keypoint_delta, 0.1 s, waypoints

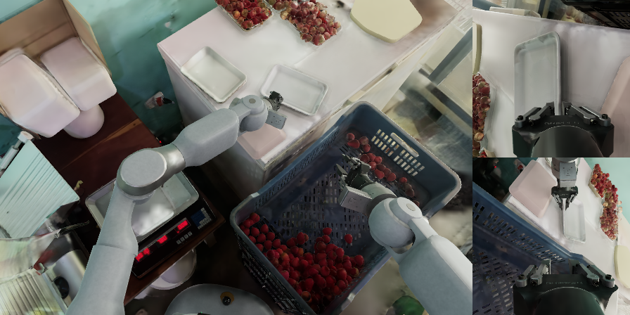R 289 898 339, -9 68 72, 34 -66 67, 30. L 159 1074 630, 42 71 56, -32 69 -64, 14. Camera 1283, 0 93 36, 100 0 0

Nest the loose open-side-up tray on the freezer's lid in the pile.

R499501499504496505501502498 L500500501502493507496508494
